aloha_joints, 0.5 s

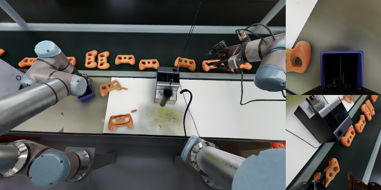R joints 59 -100 124 -122 -52 21, 508 -307 237, 42 46 -78, 60 50 62, 44. L joints 76 -90 130 -130 -90 -41, 420 388 78, 0 0 -100, -47 88 0, 2. Camera 78 -3 757, 40 3 -92, 4 -100 -2
[1.335, -1.570, 2.269, -2.265, -1.572, -0.716, 0.03, 1.037, -1.745, 2.165, -2.137, -0.904, 0.365, 0.51]

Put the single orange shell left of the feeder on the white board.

[1.335, -1.570, 2.267, -2.264, -1.573, -0.715, 0.00, 1.360, -1.428, 1.883, -2.158, -1.172, 0.921, 0.50]
